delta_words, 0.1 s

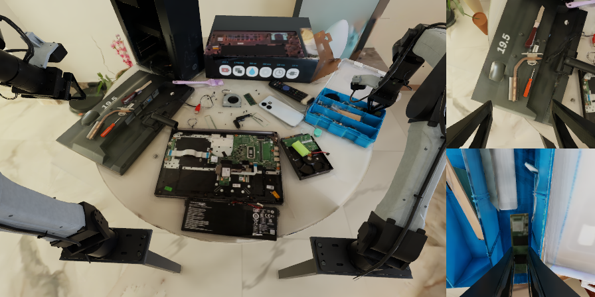R 498 510 509, 2 100 3, 59 -4 80, 18. L -416 347 420, 6 87 49, 99 0 -13, 70. Camera 556, -2 82 57, 100 3 0

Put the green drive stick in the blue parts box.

R left 3 down 8 near 6 tipnear 2 tipleft 1 close 18 L right 0 tipaway 0
